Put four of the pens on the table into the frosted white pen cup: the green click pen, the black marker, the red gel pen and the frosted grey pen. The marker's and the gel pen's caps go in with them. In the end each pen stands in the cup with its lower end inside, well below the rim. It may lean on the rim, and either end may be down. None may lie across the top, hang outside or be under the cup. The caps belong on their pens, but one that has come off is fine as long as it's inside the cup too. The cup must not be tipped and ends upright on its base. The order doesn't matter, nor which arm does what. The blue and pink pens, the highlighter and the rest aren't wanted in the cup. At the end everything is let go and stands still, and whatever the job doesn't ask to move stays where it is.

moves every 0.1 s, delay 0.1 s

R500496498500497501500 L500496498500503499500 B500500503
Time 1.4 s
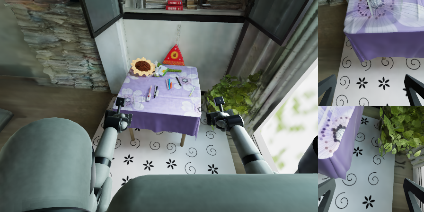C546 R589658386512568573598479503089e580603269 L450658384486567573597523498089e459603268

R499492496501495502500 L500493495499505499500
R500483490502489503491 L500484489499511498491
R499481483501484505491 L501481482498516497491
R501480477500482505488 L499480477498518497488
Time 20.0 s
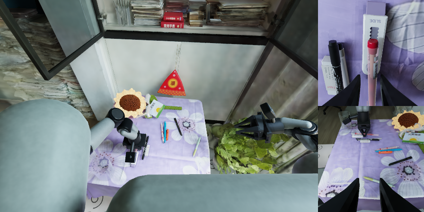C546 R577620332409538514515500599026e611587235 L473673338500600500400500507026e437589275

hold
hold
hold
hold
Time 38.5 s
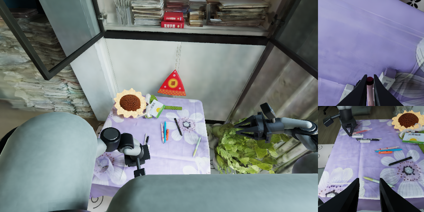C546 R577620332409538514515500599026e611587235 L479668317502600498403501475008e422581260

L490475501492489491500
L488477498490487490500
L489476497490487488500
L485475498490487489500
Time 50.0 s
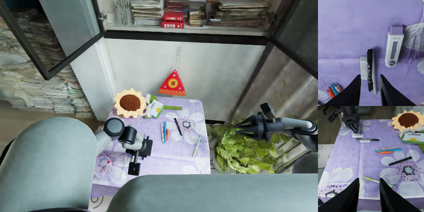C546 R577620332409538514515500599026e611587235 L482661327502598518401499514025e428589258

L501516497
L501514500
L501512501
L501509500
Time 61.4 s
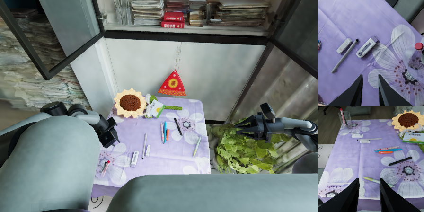C546 R577620332409538514515500599026e611587235 L457637326539591484423523440019e412563258

L527505515511515508500
L527506514511516508500
L526506513511516508500
L525507512511516509500
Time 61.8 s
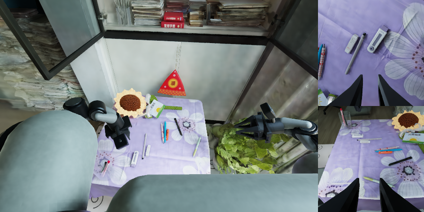C546 R577620332409538514515500599026e611587235 L468641333523597494409519463019e418574262

L523508511511516509500
L522509511511516508500e515513511
L518510510511515508500e513511510
L517508509510514507500
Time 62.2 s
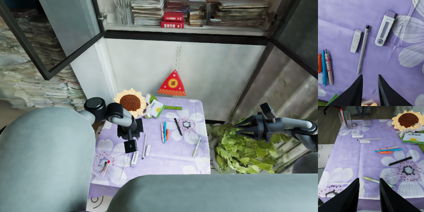C546 R577620332409538514515500599026e611587235 L476646336509599505402509486019e424581266

L512505506507509504500
L510506503504506502500
L506508502503505502500
L506509501502505502500
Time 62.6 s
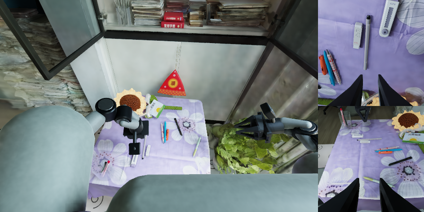C546 R577620332409538514515500599026e611587235 L479648340503599514400503498019e427584267

L506509498501504501500
L505509499501503501500
L503510499501503501500
L504510499501504501500
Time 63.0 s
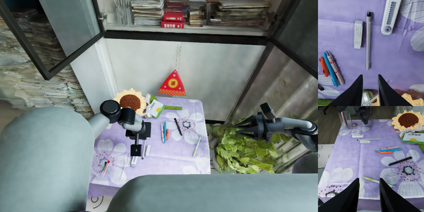C546 R577620332409538514515500599026e611587235 L481650341501598518400501502019e429587267

L503508498
L502505498
L501503498
L500502498
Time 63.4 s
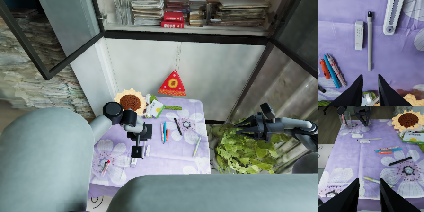C546 R577620332409538514515500599026e611587235 L482652341501598519400500505019e430588267

L500502498
L500502499
L500502499
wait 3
L500511498497500500500
L500522496495500501500
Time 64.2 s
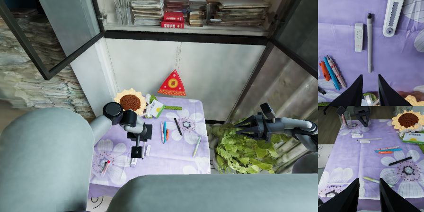C546 R577620332409538514515500599026e611587235 L482653340501598518400500505019e431589267

L500530495494500501500
L501528497494501500500
L500524498495501500500
L501516501497500500500
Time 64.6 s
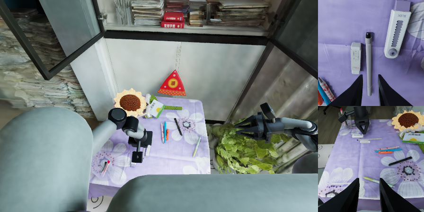C546 R577620332409538514515500599026e611587235 L481665337500600508400500506019e436592269

L502512502
L501511502
L500511501
L500509500
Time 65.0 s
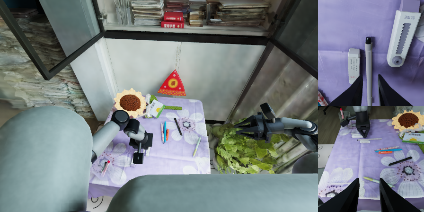C546 R577620332409538514515500599026e611587235 L481670338500600507400500506019e439593270

L500509499
L500509499
L500506499
L500505499
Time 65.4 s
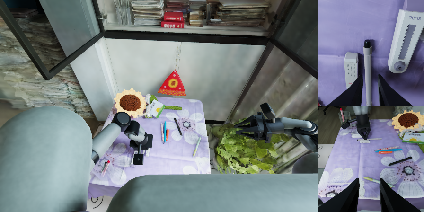C546 R577620332409538514515500599026e611587235 L481673338500600507400500506019e440595270

L500507499
L500506499
L501503498
hold
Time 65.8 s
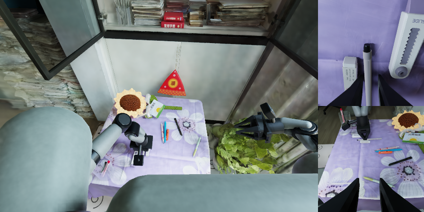C546 R577620332409538514515500599026e611587235 L481675338500600507400500506019e441595270

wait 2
L500501500
L500503500
L502502500500500500494
L503502500500500500494
L502501500500500500490
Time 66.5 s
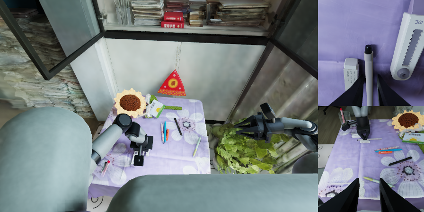C546 R577620332409538514515500599026e611587235 L482675338500600507400500506016e441595270

L500501500500500500492
L499501500499500500494
L499501500499500500495
L499501500500499500495
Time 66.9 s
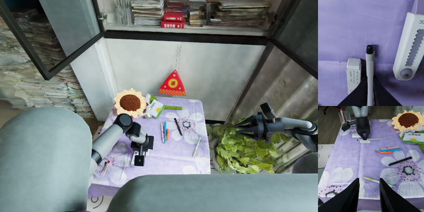C546 R577620332409538514515500599026e611587235 L482675338501600507400500506007e442595270

L499501500500499500495
L499501500500500500504
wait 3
L499496500
L499492500
L499481499498498499500
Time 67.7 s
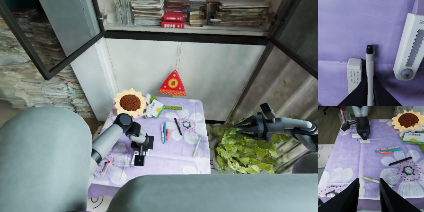C546 R577620332409538514515500599026e611587235 L483675338501600506400501507006e442595271

L498472500497496499500
L494471502495492496500
L491473503493488494500
L487475501491486494500
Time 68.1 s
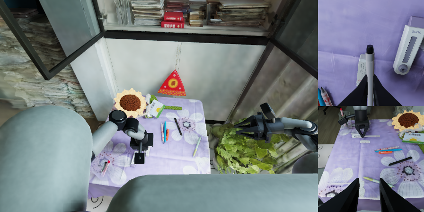C546 R577620332409538514515500599026e611587235 L484667335508600498400508498006e437592270

L486477498491487494500
L481478496490487494500
L480478494490486494500
L479478494490486494500
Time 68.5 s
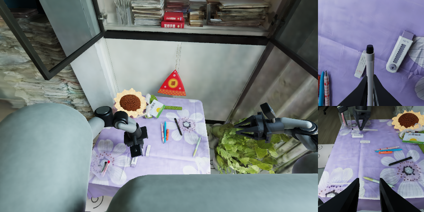C546 R577620332409538514515500599026e611587235 L481659333520597488404517480006e431587270

L478478492490487494500
L478477491490487494500
L476477491490487494500e478470494
L477477490490488493500e480470494
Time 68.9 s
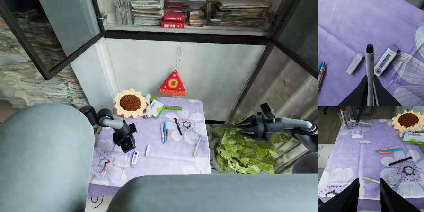C546 R577620332409538514515500599026e611587235 L473650328536590477414523455006e422577267

L479476490490487492500
L477479489490486493500
L477481487489486493500
L478483486489486492500
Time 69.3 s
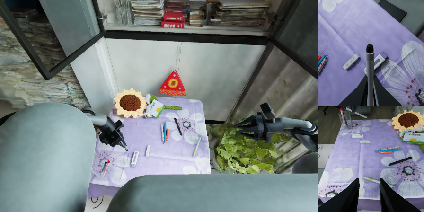C546 R577620332409538514515500599026e611587235 L465640324551582473426526437006e415566264

L478484486489486492500
L479484486489487492500
L480483488489487492500
L482485488489487492500
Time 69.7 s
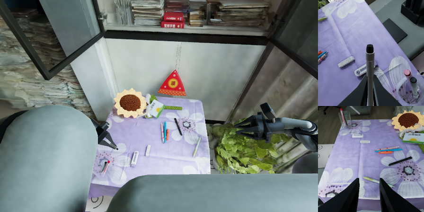C546 R577620332409538514515500599026e611587235 L458634320564572473442523422006e412558261

L482486487489487492500
L483488487489488492500
L484489488489488493500
L487490490489488492500
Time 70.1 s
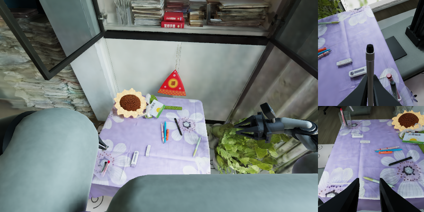C546 R577620332409538514515500599026e611587235 L451628316579557478464515408007e410551258

L488491491489488492500
L490493492489488492500
L492494493489488492500
L495497496493493496500
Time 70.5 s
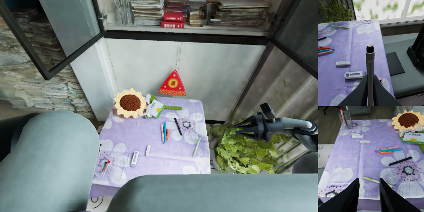C546 R577620332409538514515500599026e611587235 L447624313589543486483505402007e409548257

L498500497497499499500
hold
hold
hold
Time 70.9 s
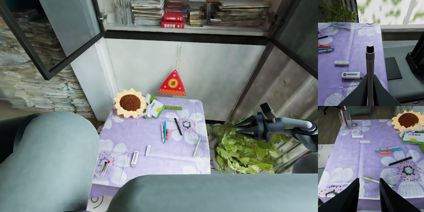C546 R577620332409538514515500599026e611587235 L446624312590541488487500401007e409547256

hold
hold
hold
hold
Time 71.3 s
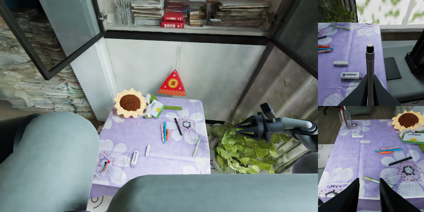C546 R577620332409538514515500599026e611587235 L446624312590541487486500401007e409547256

L500507499
L500516498
L500527497
L501531496
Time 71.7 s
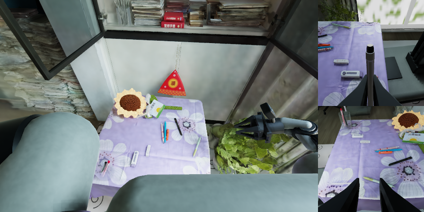C546 R577620332409538514515500599026e611587235 L446628312591541488487500401007e410551256

L503528497
L503520498
L501515499
L500513499
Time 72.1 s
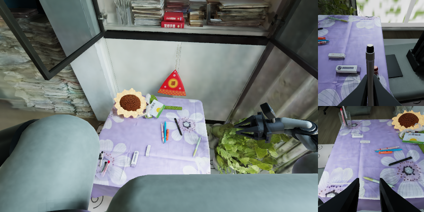C546 R577620332409538514515500599026e611587235 L446638311591540488487499401007e411560257

L501512498
L501510498
L501509498
L500507499
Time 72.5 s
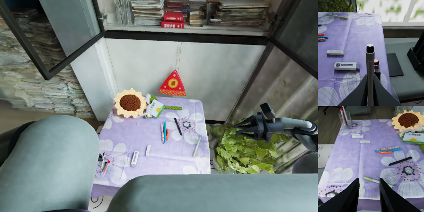C546 R577620332409538514515500599026e611587235 L446642311591540488487499401007e413565257

L500507498
L500508498
L500507498
L501504498501501500520
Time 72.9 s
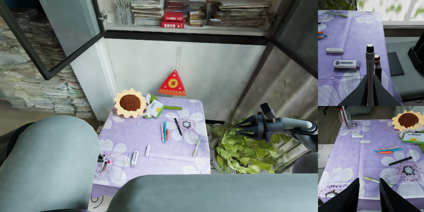C546 R577620332409538514515500599026e611587235 L446644312591540488487499401007e414567257

L500502499501501500520
L500501499501501500514
hold
hold
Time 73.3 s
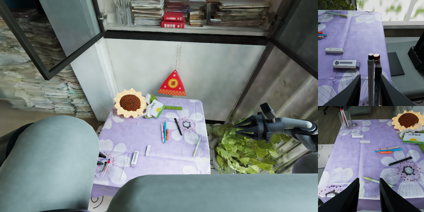C546 R577620332409538514515500599026e611587235 L446645311591540488487499401025e414568257

hold
hold
hold
hold
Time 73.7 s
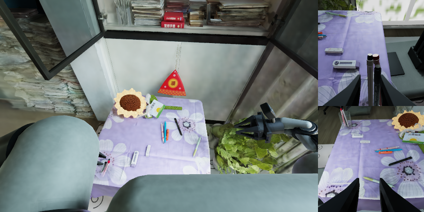C546 R577620332409538514515500599026e611587235 L446645311591540488487500401025e414568257

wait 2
L495493501
L490487502
L491475507503503502500
L496466510506506503500
L506469514511511505500
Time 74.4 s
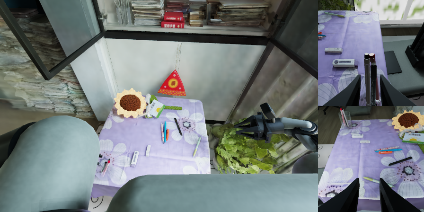C546 R577620332409538514515500599026e611587235 L444640311590542485483501401025e413565257

L511480513513513506500
L521488510513514505500
L525489510513513505500
L530489512514514505500
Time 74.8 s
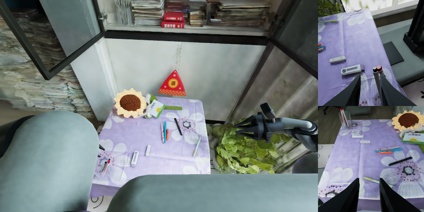C546 R577620332409538514515500599026e611587235 L448634314582552476464513408025e411559259

L531489514514514505500
L535492514514513505500
L538494513513513505500
L525495510508508502500
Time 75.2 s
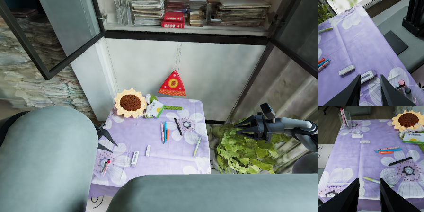C546 R577620332409538514515500599026e611587235 L460631317570564470444525421025e412558261

L525495510508507502500
L530498510510509504500e504505508
L531495510509508502500
L531495510508508502500
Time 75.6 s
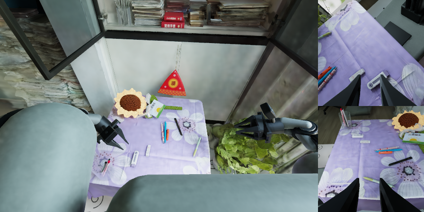C546 R577620332409538514515500599026e611587235 L470631320563572469432530433025e413561263

L533500509509509504500
L535498507508509502500
L534499507508509502500
L533502508509510505500
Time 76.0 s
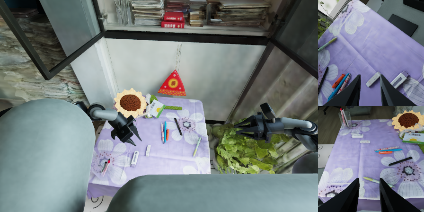C546 R577620332409538514515500599026e611587235 L482631323556578471424534445025e417566267

L535500507508510503500
L536500507508510503500
L536502508509510504500
L535500506508509503500
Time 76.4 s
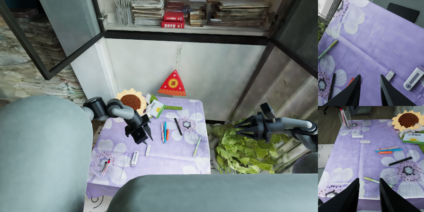C546 R577620332409538514515500599026e611587235 L494633326546585473415533460025e422573271

L536500507509510503500
L536502508510511504500e520506520
L535502506508510502500e518502520
L532502509509509503500
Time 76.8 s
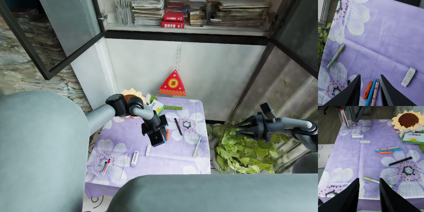C546 R577620332409538514515500599026e611587235 L506635327537590477408532476025e429578276

L533503512510509504500
L533502507508509502500
L533504504508511503500e523500519
L532508507510512505500e525497522
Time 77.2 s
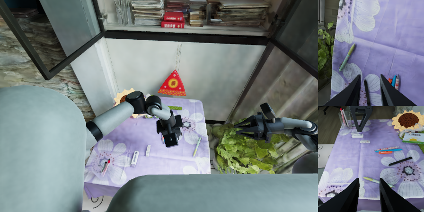C546 R577620332409538514515500599026e611587235 L519637331529594484404528493025e439581284

L530503507508509502500
L531502507509510502500
L532508507511512504500
L527505501507509502500
